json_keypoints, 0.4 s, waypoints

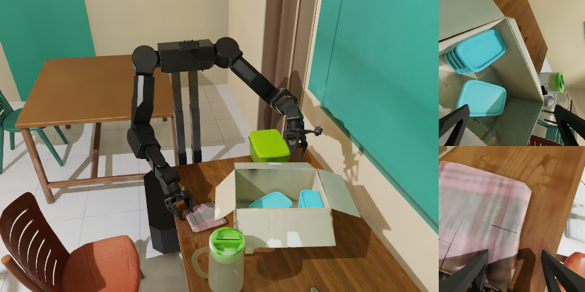R 584 -129 20, 59 27 -76, 42 -91 0, 60. L 631 326 289, 77 -24 -59, 39 -54 74, 99. Camera 1658 -246 1105, -80 20 -57, 24 97 0
{"right": {"points": [513.2, -161.2, 111.6, 567.1, -92.3, 20.2, 600.5, -164.9, 20.2]}, "left": {"points": [538.5, 354.9, 358.9, 654.7, 293.4, 332.8, 607.7, 357.9, 244.2]}}

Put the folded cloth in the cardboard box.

{"right": {"points": [515.4, -153.9, 110.8, 568.1, -84.9, 18.9, 601.9, -157.0, 18.6]}, "left": {"points": [501.3, 381.5, 383.1, 626.7, 334.1, 384.4, 590.2, 385.5, 282.8]}}
